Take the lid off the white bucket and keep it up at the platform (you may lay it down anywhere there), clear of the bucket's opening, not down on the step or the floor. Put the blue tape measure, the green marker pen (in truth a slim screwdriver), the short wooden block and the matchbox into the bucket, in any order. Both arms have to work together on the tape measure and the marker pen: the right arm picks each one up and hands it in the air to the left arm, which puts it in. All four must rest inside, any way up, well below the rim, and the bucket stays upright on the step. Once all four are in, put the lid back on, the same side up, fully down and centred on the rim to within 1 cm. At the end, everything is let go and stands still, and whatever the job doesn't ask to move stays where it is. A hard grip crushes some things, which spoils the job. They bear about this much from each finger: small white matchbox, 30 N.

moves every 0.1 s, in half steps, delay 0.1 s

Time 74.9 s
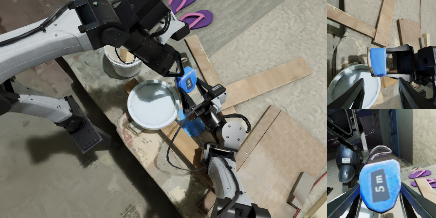C574 R517645308446490584582515555058 L509630314563577488552447433053

hold
hold
hold
L509522504
L519540507
L523550507
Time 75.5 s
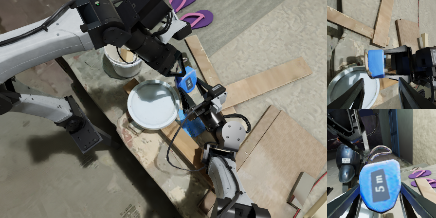C574 R517645308446490584582515555058 L510630314564576488551446433053

L521558504
L519550500
L518540498
L514536501
L508532502500496504500
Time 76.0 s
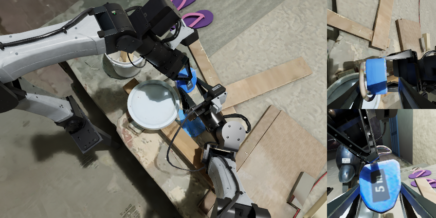C574 R517645308446490584582515555058 L515636314564576486549446432053

L505534504500494504500
L504536502501494506500
L504538502500494507500
L504538502500494507500
L498534504500494507500
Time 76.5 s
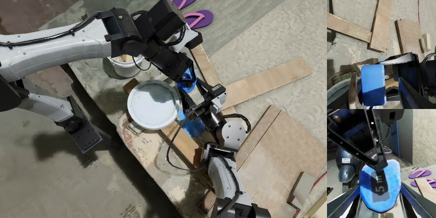C574 R517645308446490584582515555058 L518638314565575486548446431053

L493530504500494507500
L491526505500494507500
L490526504500494507500
L490526504500494507500
L490526504500494507500
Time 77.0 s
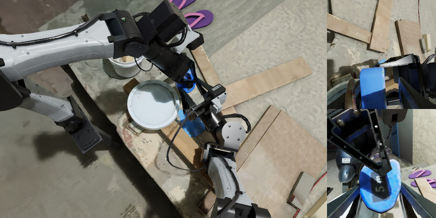C574 R517645308446490584582515555058 L519639314565575486548446431053

L490520504499494506500
L495512503
L497504502
hold
hold
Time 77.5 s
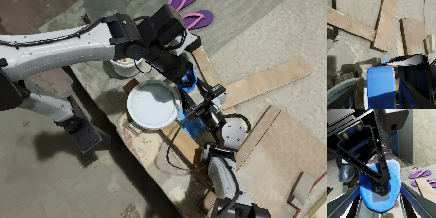C574 R517645308446490584582515555058 L518642314563577488552447433053

hold
L500498500500502500460
L500498500500502500460
L500498500500502500464
L498498501501500502469
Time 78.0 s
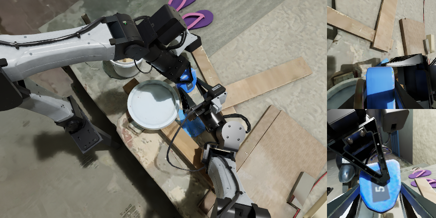C574 R517645308446490584582515555058 L518642314563576488551447433032

L500500500501500502469
L500500500501500502469
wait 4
R500500500500500500531
R500500500500500500531
R500500500498500501527
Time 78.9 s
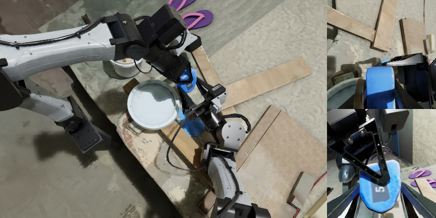C574 R517644308446489584582515555074 L517643314562577488553447433032

R501506502 L504488500
R501508502494500501500 L509482499502502492490
R501508502 L510482501502502492490
R501508502 L510482501502502492490
R516504476 L510484501502502492490
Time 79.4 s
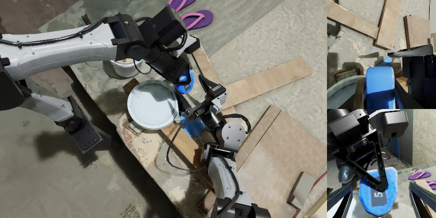C574 R517644308446489584582514555088 L516645314560579488554449433032

R531498451 L507486500500502493490
R545494428 L504488500500502493490
R554484420497504499500 L503490498
R549478419497506499500 L502492499
R540476417494506499500 L499494498
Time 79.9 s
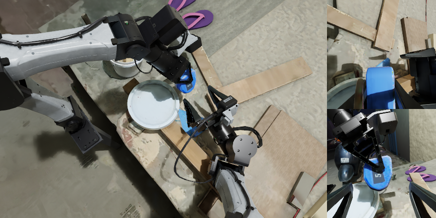C574 R524644298450492586584518551088 L518643314562577488552448433032

R532478426488510500500 L477504519501504506490
R530486435481514500500 L454516540505510511490
R528494443477516500500 L436526556507512519490
R520508460479514501500 L443528544504512518490
R524518466475516501500 L442532536504516521490
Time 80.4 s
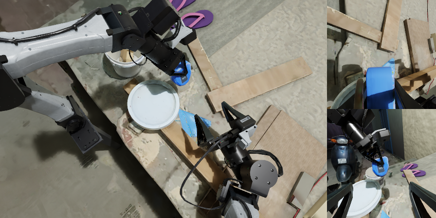C574 R530635284456497590588519544088 L513643321561578490551451429032

R527524467472520503500 L438538536501520525490
R530520461467524504500 L428546547501520528490
R525516468475520501500 L438546536500516526490
R526518470473520502500 L435548528498518527490
R528528469470522504500 L433548529498520527490
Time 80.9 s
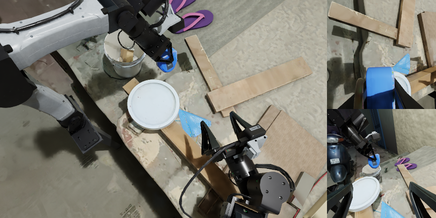C574 R533630278465506594592523533088 L503645332554584491549460423032

R530526461467524504500 L426548541499520529490
R524522466473520502500 L436544533497514525490
R524522466473520502500 L433546529496516528490
R527526464470522504500 L428546532497518530490
R531520460469524503500 L420550545498518532490
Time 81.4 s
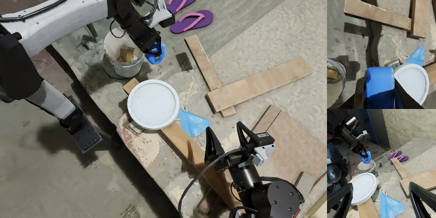C574 R535628273475516596594527520088 L495649340547588490546467418032

R527510467477520500500 L427546533497514530490
R526502470477520500500 L425548527496516531490
R528500469477520500500 L423546528496518531490
R532496464474522500500 L415550538497518533490
R526494470478518499500 L426546529494514529490
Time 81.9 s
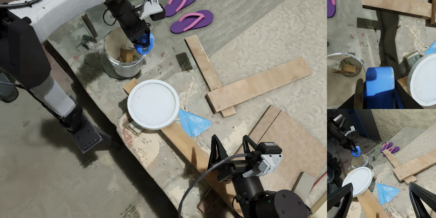C574 R539628265488531594595531502088 L484653352536593493541477412032

R525496468478518499500 L426554522493514530490
R526500465475520501500 L428560521493516530490
R529498459473524502500 L421568528493516530490
R525496468479518501500 L430560520492512529490
R518500480486512499500 L440572513491510524490
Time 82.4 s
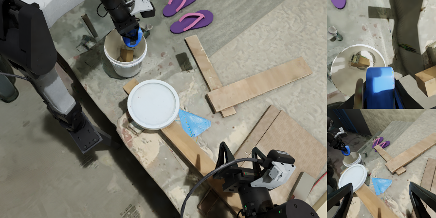C574 R542624259499542591595530487088 L473660361526596495536485408032

R513510490489508502500 L450584507492510521490
R510512496494504501500 L451602504489508521490
R509502499 L451596493486504520490
R508500502 L457604484483502518490
R507498503 L464606480485500514490
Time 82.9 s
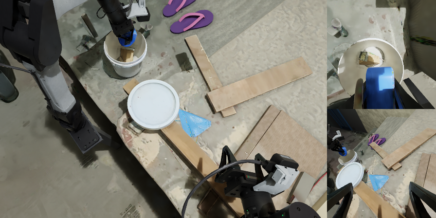C574 R544625257502547588594530482088 L468670367520598497532490406032

R505498504 L465618477485500514490
R503498505 L464604473485500514490
R502500503 L467598473485498514490
L469588477486498511490
L468588475486498511490
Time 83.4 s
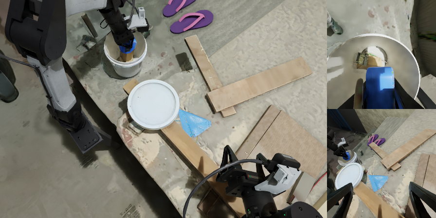C574 R544625257502547588594530482088 L466684367519598497531491405032

L467586469484498512490
L469568465482498513490
L471560464482498513490
L471556464482498513490
L468560459481498514490
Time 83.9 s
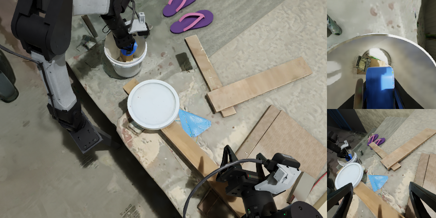C574 R544625257502547588594530482088 L466691369520598499531492405032

L466562455480498513490
L465560454478498514490
L465558454478496514490
L466558455480496513490
L466552453480498513490
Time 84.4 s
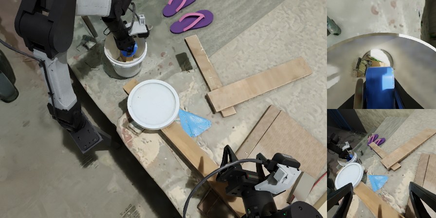C574 R544625257502547588594530482088 L466695370520598499531493405032

L466546453478498514490
L468542452478498514490
L468540452478498514490
L469538453478496514490
L469538453478496514490
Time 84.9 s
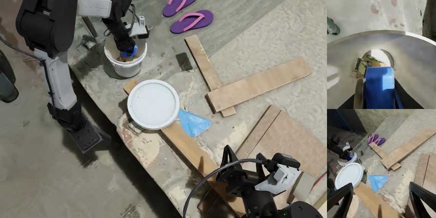C574 R544625257502547588594530482088 L465697370520598499531493405032

L471534457481496512490
L477522463485498509490
L486508478491498505490
L496500493
hold
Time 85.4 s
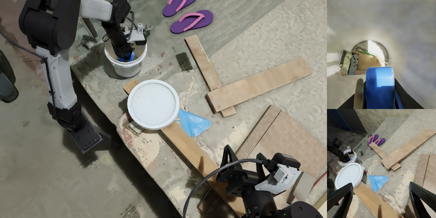C574 R544625257502547588594530482088 L462702364515598491532487406032

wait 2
L501498502500500500514
L500498500500500500513
L501498502500500500511
hold
L502498503
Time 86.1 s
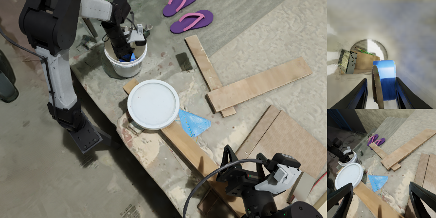C574 R544625257502547588594530482088 L461702364515598490532486406043

L502498503
L508452505
L512404504
L519360507
L522332510506500499500
L524332485503498501500
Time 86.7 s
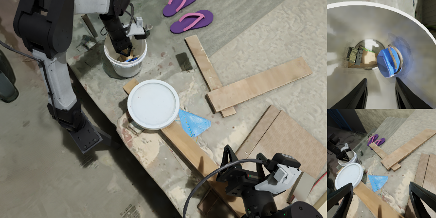C574 R544625257502547588594530482088 L463690366515598491533487407043

L520348457496496505500
L523378411492490510500
L526396386492484514500
L524430379495480515500
L519458385497478514500
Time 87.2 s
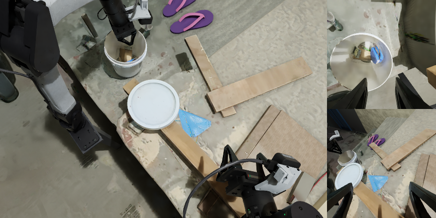C574 R544625257502547588594530482088 L470663358514599495536490407043

L511484395497474514500
L503494428498478513500
L509492434502480511500
L512490432504478510500
L514490416505478511500
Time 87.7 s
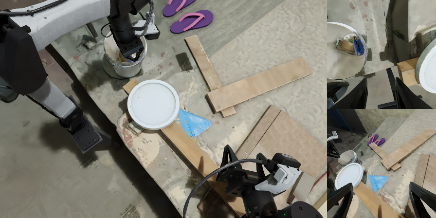C574 R544625257502547588594530482088 L474659340507600494546491412043

L510488433504482507500
L509492434504480507500
L508496432505478509500
L511500423505478511500
L507498439505482509500
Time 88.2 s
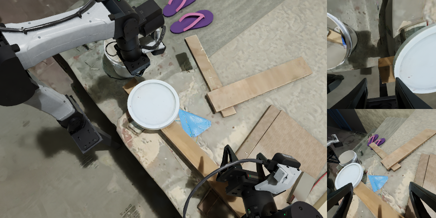C574 R544625257502547588594530482088 L478658327503600496553494415043

L499516468503482505500
L493530485505486504500
L495538491504490502500
L503534493506494499500
L508528498508498498500
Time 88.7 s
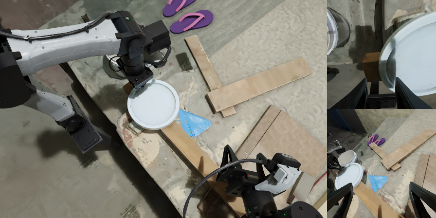C574 R544625257502547588594530482088 L479663318498600494560496420043

L509518499507500496500
L508514502507500496500
L505516504505500497500
L504520502
L503520501
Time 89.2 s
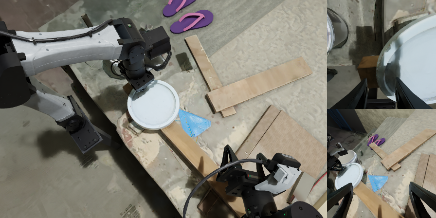C574 R544625257502547588594530482088 L479666317499600495561497421043

L504522502
L504518502
L501514502
L501510502
L500508500
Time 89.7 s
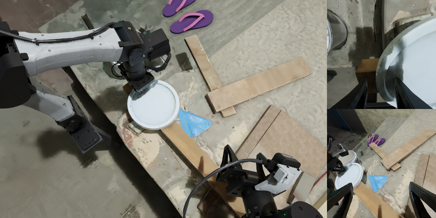C574 R544625257502547588594530482088 L480669318500600496561496421043

L500508500
L500508500
L500506500
L500504500
hold
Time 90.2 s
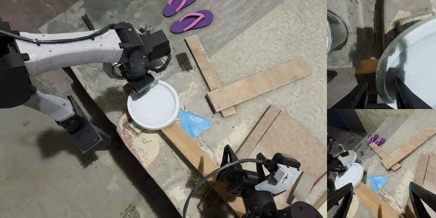C574 R544625257502547588594530482088 L480669318500600497561497420043

hold
hold
hold
L498500501501500502460
L498502501501500502460
L497502502501500502477
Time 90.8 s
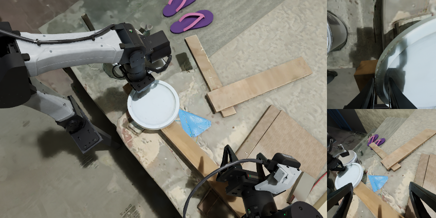C574 R544625257502547588594530482088 L480670317500600497560497420019

L497502502501500502487
L497502502501500502487
L497502502501500502487
L488470522
L478438544
L469438568500500504490
L470450582
L468476578499508503490
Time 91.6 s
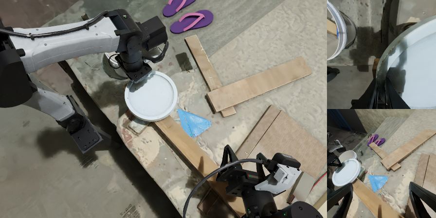C574 R544625257502547588594530482088 L477664326499600499563500423014

L475488548497510502490
L482484551497512499490
L484480562501512497490
L481478580501510497490
L487482559501508497490
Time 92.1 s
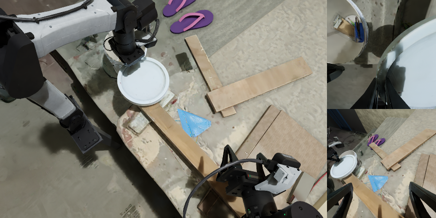C574 R544625257502547588594530482088 L470664338494600498563502423014

L486482558501510497490
L484482562500510496490
L478480579501508494490
L484482562502508496490
L484482559502510496490
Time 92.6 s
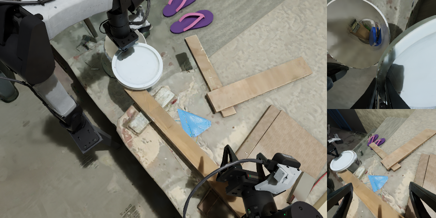C574 R544625257502547588594530482088 L464664352492600498564503423014

L483482564501510497490
L480482583501508497490
L483484564502506496490
L482484558501508497490
L481482561501508497490
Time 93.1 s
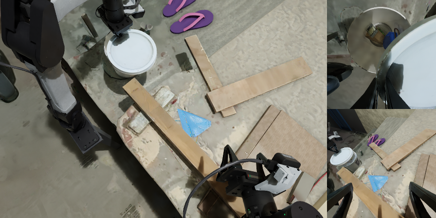C574 R544625257502547588594530482088 L459665365490600498563505422014

L479482581501508497490
L481484561502504496490
L479502550501506497490
L482514546499508498490
L483524560501508497490
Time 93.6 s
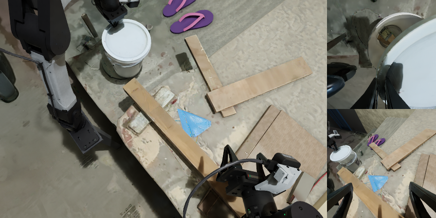C574 R544625257502547588594530482088 L454666377489599499562506422014

L486518553502504496490
L492518537504504495490
L502516527507506493490
L506520522506506491490
L502526515503504493490
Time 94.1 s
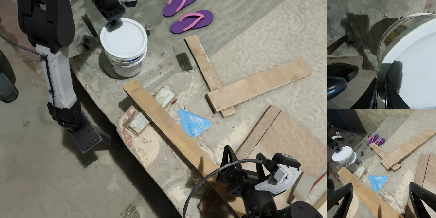C574 R544625257502547588594530482088 L451672383487599498561506421014

L501526513501504494490
L503520512503502493490
L502518511503502493490
L502514511503502493490
L502514511501502494490
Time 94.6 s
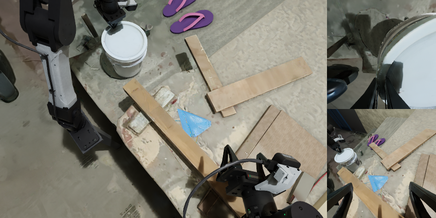C574 R544625257502547588594530482088 L450678384487599499561507421014

L502514511501502494490
L502510508500502493490
L503506505500502493490
L504500507500504493490
L506498506500504493490
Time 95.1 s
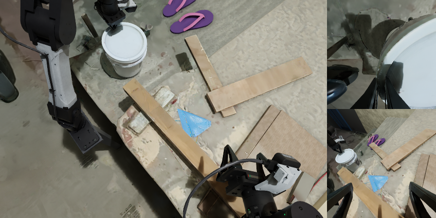C574 R544625257502547588594530482088 L449680384488599499561507421014

L507496503499504494490
L507498503499502494490
L505496504
L505496504
L507496503
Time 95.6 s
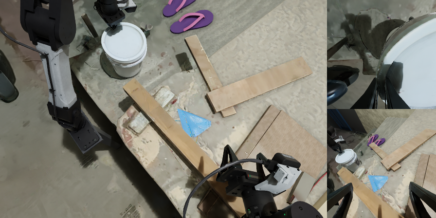C574 R544625257502547588594530482088 L449680385488599499560507420014

L507494503
L505494504
L504494502
hold
hold
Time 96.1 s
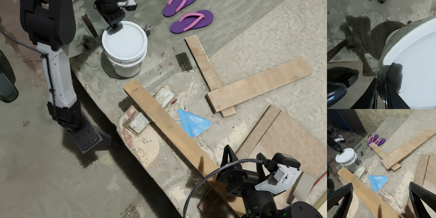C574 R544625257502547588594530482088 L450680385490600500560506420014

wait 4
L499506498
L499512498
L499520498
L498526497
L498530497
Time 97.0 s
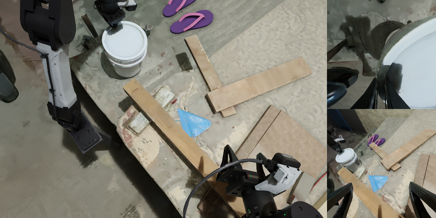C574 R544625257502547588594530482088 L450680385490600500560506420014

L495532496
L496530498
L496530498
L496524498
L497520499
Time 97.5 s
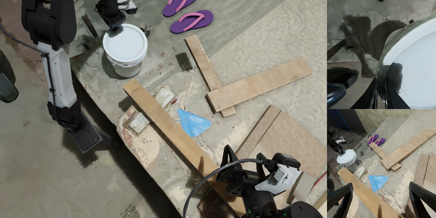C574 R544625257502547588594530482088 L450684385490599499560505420014

L497514499
L497512499
L497512499
L497512499
L497510499
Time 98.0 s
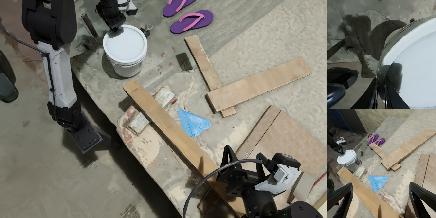C574 R544625257502547588594530482088 L450684385490599499560505420014

L497508499
L496508498
L496508498
L496508498
L496508498
L496508498
L496508498
L496508498
L496508498
L496508498
L496508498500500500523
L496508498500500500523
L496508498498500501519
L504510488
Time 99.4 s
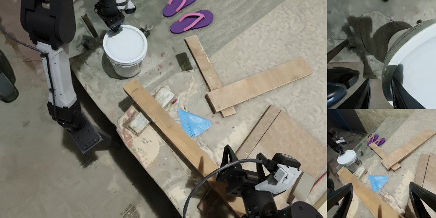C574 R544625257502547588594530482088 L448684387490599502561508421035

L504508488
L504508488
L506466482497502495500
L507422477500502488500
L501402464506502475500
L497384457514504466500
L488384458522504456500
L488396465526504454500
